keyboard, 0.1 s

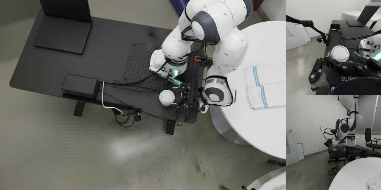R 154 1277 385, -85 51 15, 18 0 98, 89. Camera 1391, -1 96 29, 100 1 0

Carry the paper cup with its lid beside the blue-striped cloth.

> a3 f2 x1
